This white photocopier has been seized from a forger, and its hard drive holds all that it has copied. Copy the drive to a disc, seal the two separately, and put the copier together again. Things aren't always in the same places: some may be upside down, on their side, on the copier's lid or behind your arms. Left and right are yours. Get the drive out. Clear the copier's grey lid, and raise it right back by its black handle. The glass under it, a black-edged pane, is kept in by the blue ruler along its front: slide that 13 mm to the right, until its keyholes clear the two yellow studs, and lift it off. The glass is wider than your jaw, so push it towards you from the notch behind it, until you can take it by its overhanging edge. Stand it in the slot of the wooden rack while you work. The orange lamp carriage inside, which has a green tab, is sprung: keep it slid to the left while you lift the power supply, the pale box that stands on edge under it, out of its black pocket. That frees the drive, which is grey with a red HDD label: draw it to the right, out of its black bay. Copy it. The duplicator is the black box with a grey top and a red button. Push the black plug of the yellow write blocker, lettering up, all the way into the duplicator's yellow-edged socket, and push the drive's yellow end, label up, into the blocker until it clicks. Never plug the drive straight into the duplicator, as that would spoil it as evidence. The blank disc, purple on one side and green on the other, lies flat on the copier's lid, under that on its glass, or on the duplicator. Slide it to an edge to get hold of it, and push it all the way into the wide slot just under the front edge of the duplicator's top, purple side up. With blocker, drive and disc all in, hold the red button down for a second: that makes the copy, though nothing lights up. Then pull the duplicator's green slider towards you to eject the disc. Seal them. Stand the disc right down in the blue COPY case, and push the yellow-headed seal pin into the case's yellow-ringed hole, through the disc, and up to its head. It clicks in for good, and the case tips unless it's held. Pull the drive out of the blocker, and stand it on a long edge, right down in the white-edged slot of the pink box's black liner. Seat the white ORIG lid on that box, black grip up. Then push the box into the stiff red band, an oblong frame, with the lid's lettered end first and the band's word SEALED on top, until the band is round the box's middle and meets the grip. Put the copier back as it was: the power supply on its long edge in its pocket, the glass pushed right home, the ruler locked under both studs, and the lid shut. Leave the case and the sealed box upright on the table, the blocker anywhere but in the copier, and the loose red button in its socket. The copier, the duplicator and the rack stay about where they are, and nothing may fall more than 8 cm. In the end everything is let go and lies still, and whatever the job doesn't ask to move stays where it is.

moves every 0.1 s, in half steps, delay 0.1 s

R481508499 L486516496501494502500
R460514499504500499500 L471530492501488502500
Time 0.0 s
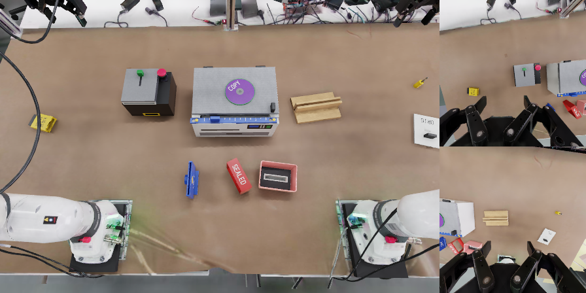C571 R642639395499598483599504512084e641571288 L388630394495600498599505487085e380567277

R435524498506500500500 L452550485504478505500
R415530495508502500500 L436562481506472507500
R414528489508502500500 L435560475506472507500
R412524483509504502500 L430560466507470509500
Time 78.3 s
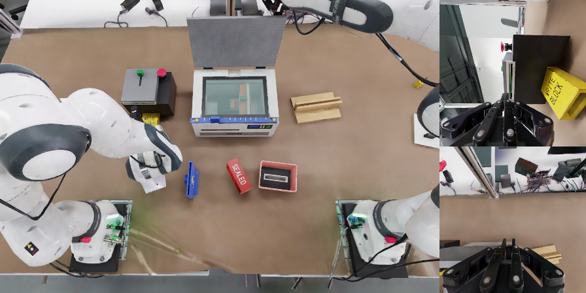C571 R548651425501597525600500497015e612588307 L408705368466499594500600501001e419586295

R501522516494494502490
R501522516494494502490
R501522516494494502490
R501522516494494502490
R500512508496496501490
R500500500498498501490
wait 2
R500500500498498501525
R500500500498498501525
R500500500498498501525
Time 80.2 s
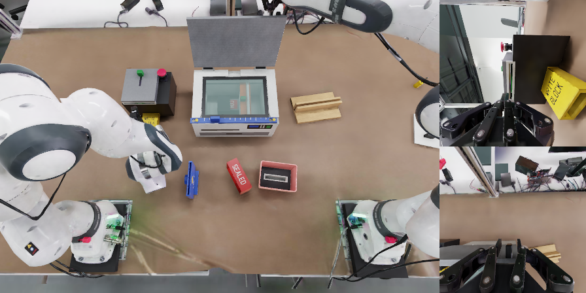C571 R548651424501597524600500497039e612588307 L408705368466499594500600501001e419586295

R499500504
R499502504
R499502502
R499502502
R499502502
R499502502
R499502502
R499504502
R499504502
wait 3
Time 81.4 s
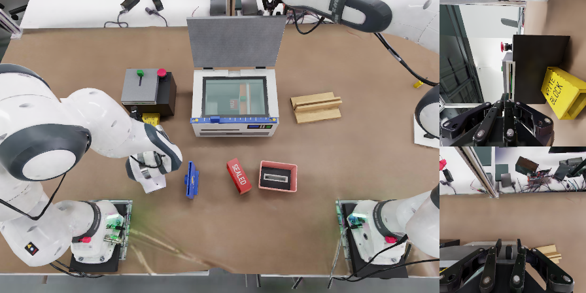C571 R548651425501597524600500497039e612588307 L408705368466499594500600501001e419586295

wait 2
R499476498
R499456496
R500436492
R500424485
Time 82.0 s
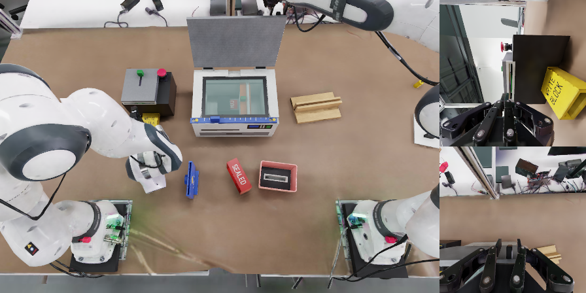C571 R548648425500597525600501497039e611588307 L408705368466499594500600501001e419586295

R492432465495498497540
R483444449493498496540
R469472428490500493539
R459494414489500491526
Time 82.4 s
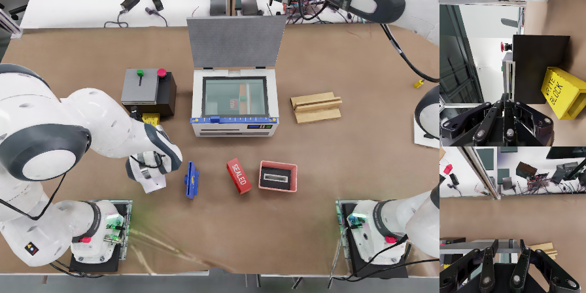C571 R546638422500597523600500498060e611588306 L408705368466499594500600501001e419586295

R466504424491502492513
R466520424491506492500
R468532426491508492500
R468544424491508492500
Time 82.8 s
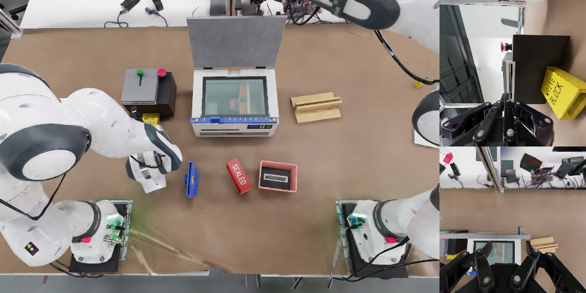C571 R538639413501598519600499500079e608588305 L408705368466499594500600501001e419586295

R465550421491508492500
R464552419494506493500
R462552419494506493500
R478536438498506494500
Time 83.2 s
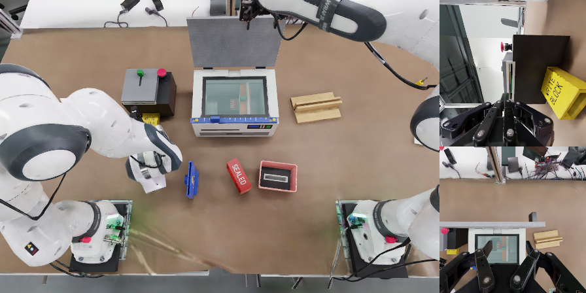C571 R531647403503599514600497500079e606588303 L408705368466499594500600501001e419586295

R479530435498506494500
R476528432499506496500
R471532421497506497500
R481524433499506496500
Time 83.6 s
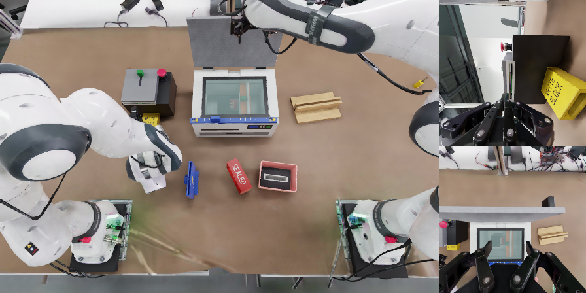C571 R524653396504599511600496500079e604588301 L408705368466499594500600501001e419586295

R481522426499506496500
R479520421499506496500
R475522412497506497500
R484516423499506496500
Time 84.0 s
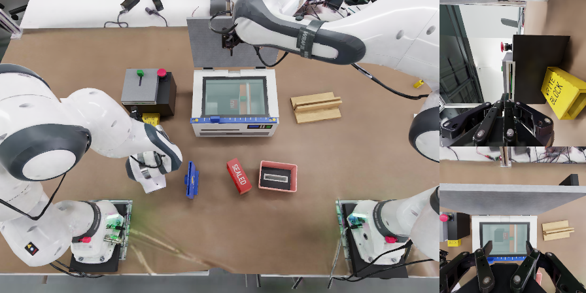C571 R518658387504600509600496500079e602588299 L408705368466499594500600501001e419586295

R483516419498504499500
R481516418
R478520408498506499500
R486514421498506499500
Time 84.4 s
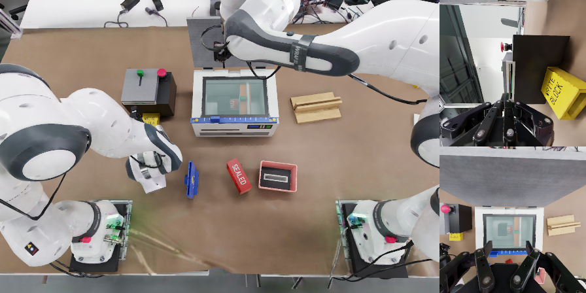C571 R511661378504600507600496500079e601587297 L408705368466499594500600501001e419586295

R485518419
R485522417498504501500
R479528410496504501500
R491522426
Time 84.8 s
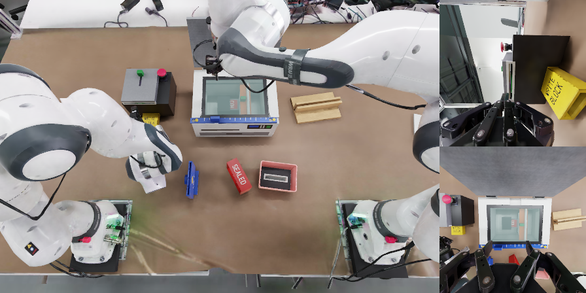C571 R505665369503600504600497501079e600587295 L408705368466499594500600501001e419586295

R492530427
R490536428498506501500
R488542429496506501500
R489552430
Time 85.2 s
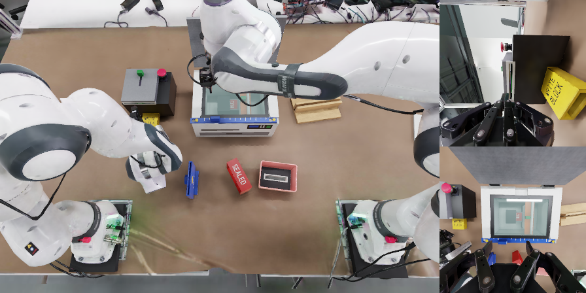C571 R500671360501600502600499501079e598587294 L408705368466499594500600501001e419586296

R491554440498504499500
R492554450498504501500
R495550460
R498546470
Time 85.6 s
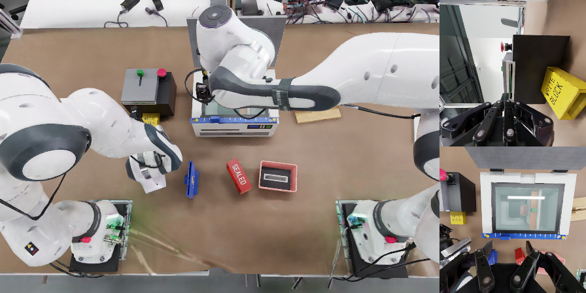C571 R497678353500600500600500501079e597587293 L408705368466499594500600501001e419586296

R499540475498504499500
R500534477
R500524479
R501522481
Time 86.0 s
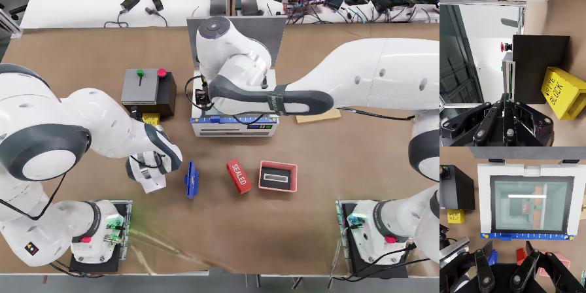C571 R495684352500600499600500501079e596588293 L408705368466499594500600501001e419586296

R500520479
R500520479
R502522479
R502520479
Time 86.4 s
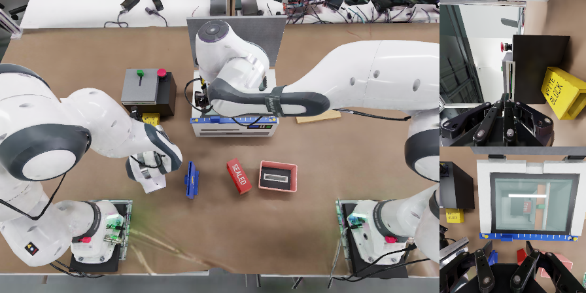C571 R494686351499600498600501502079e596589294 L408705368466499594500600501001e419586296

R505516480
R507510481
R508506483
R508504483
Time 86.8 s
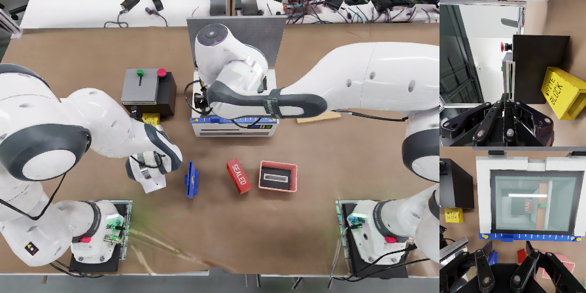C571 R494688350499600498600501502079e595590294 L408705368466499594500600501001e419586296

R508504483
R508504485
R510500491
R510496497
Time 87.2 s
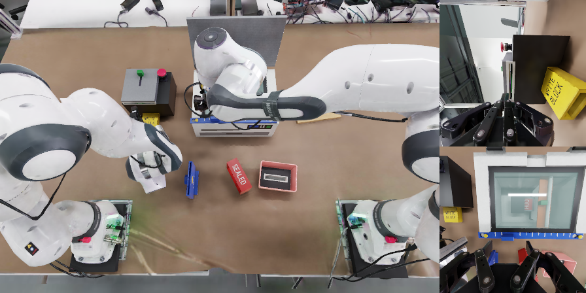C571 R494689349500600498600500500079e595590294 L408705368466499594500600501001e419586296

R511492501
R509490504
R509492504
R507496504
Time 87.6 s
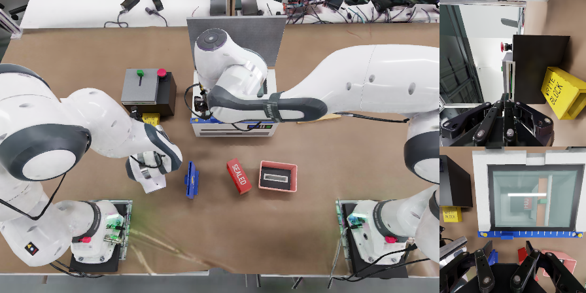C571 R494689348500600498600500499079e595589293 L408705368466499594500600501001e419586296

R505500505
R503502503
R501504504
R499502502
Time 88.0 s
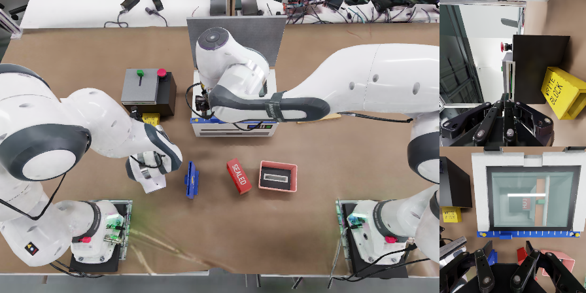C571 R495688348500600498600500499079e596588293 L408705368466499594500600501001e419586296

R497502503
R497502503
R497500503
hold
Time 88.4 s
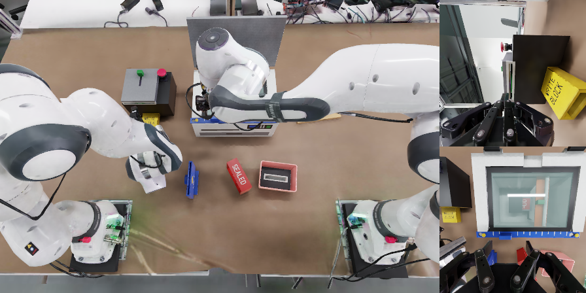C571 R495688348500600499600499499079e596588293 L408705368466499594500600501001e419586296

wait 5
R496512501
R496522501
R496532501
R496542501
R498536501
R498536501
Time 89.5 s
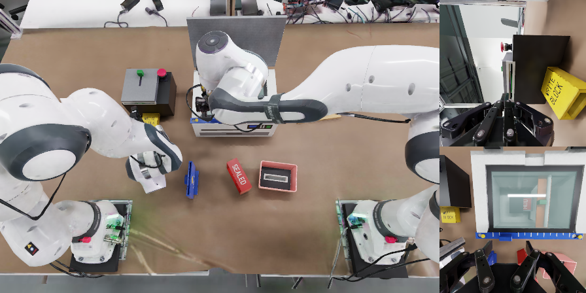C571 R495691348500600499600500500079e595589293 L408705368466499594500600501001e419586296

R498532501
R499530502
R499530502
R498530501
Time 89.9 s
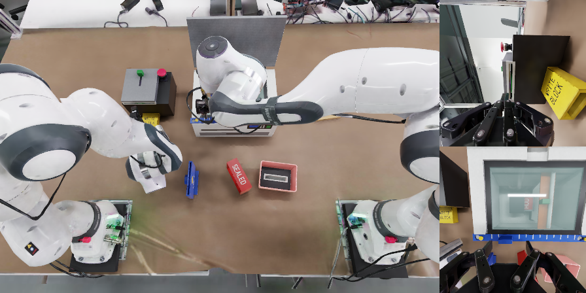C571 R495694348500600499600500500079e594590294 L408705368466499594500600501001e419586296

R498530501
R500528500
R500522500
R500516500
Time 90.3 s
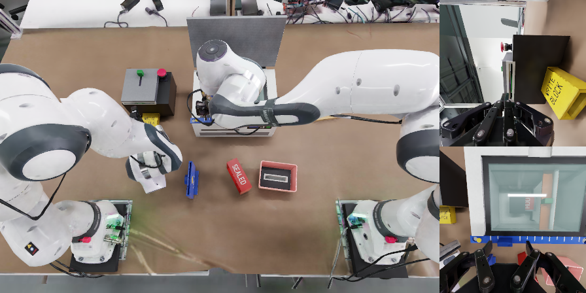C571 R494697349500600499600500500079e594591294 L408705368466499594500600501001e419586296

R500510500
R500508500
R500508500
R501508502
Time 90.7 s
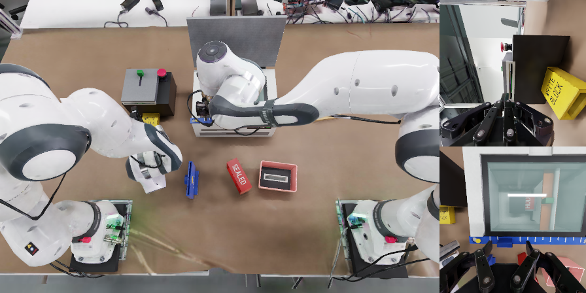C571 R494698348500600499600500500079e593591295 L408705368466499594500600501001e419586296

R501506502
hold
hold
hold
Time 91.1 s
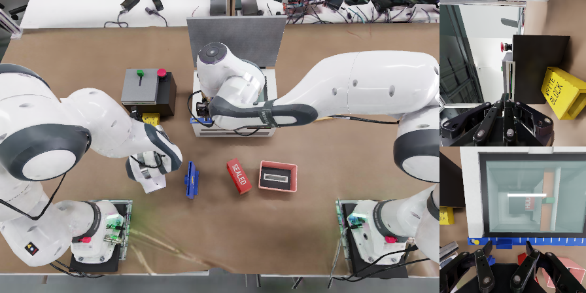C571 R495699349501600499600499500079e593592295 L408705368466499594500600501001e419586296

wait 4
R500496500
R499496498499500502500
R499496498
R501496498
R501496498
R503496497
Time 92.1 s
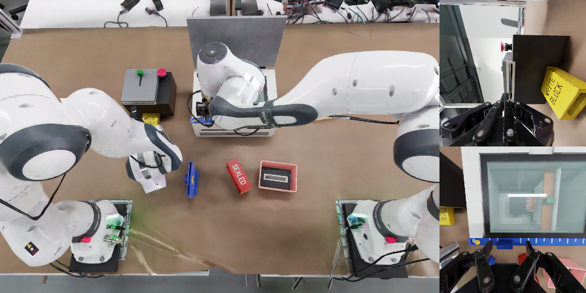C571 R494699349500600499600500500079e593592295 L408705368466499594500600501001e419586296

R503496497
R503496497
R503496497
R503496497
R503498497
R503498495
R502500493
R500500494
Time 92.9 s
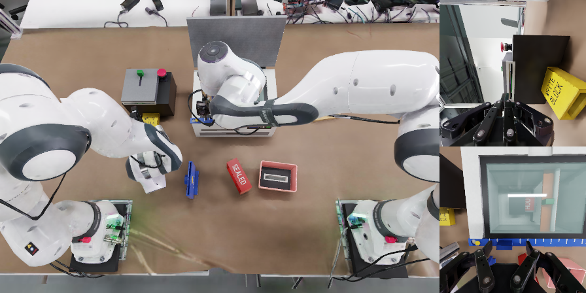C571 R495699349500600499600500499079e593592295 L408705368466499594500600501001e419586296

R498500494
hold
hold
hold
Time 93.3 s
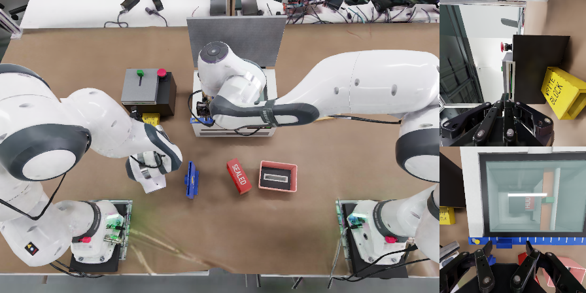C571 R495699348500600498600500499079e594591295 L408705368466499594500600501001e419586296

hold
R500500500500498500460
R500500500500498500460
R500500500500498500460
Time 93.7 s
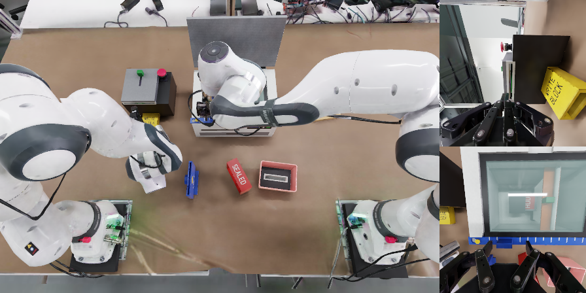C571 R495699348499600498600501500070e594591295 L408705368466499594500600501001e419586296

R500500500500500500460
R500500500499500498460
R500500500499500498461
R500500500499500498464
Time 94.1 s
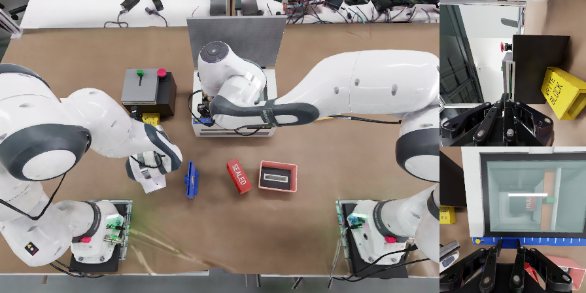C571 R494699348499600498600501500036e594591295 L408705368466499594500600501001e419586296

R500500500499500498464
R500500500499500498464
hold
hold
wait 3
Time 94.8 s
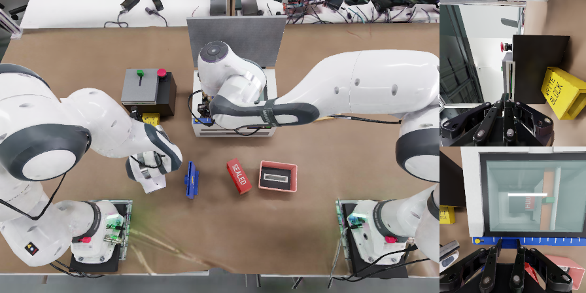C571 R495699348500600498600500500036e594591295 L408705368466499594500600501001e419586296

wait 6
R497502503
R497502503
hold
R497502503
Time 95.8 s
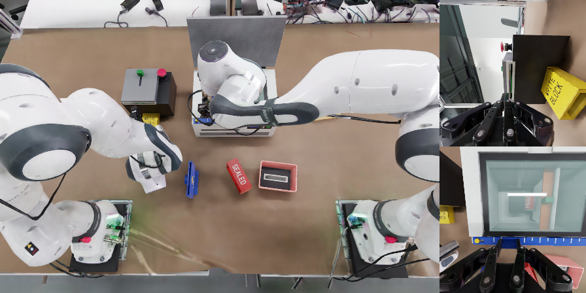C571 R495698348500600498600500500036e594591295 L408705368466499594500600501001e419586296

R496504501
R498504501
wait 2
R500502500
R500500500501500502490
R499496498
R499492498
R499488498
R499482498
R499476498
R499470498
R499470498
R499472498
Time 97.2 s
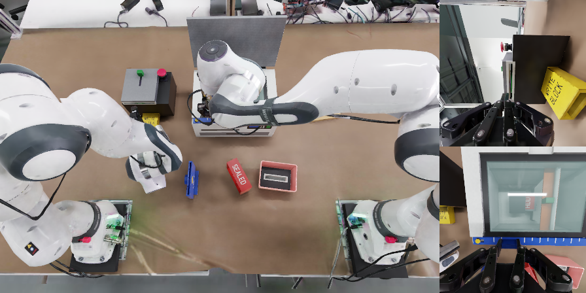C571 R495698349500600498600500500036e593592295 L408705368466499594500600501001e419586296

R499472498
R499474498
R499474498
R499474498
R499474498
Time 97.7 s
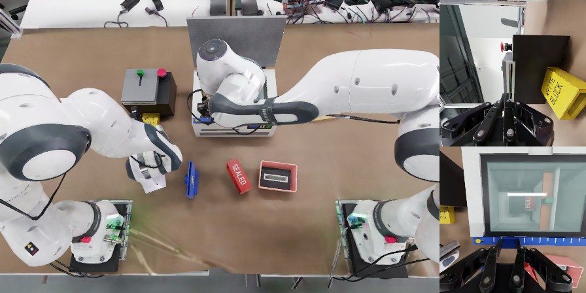C571 R495698349500600498600500500036e594591295 L408705368466499594500600501001e419586296

R499478498
R501486498
R505500496
R509512495
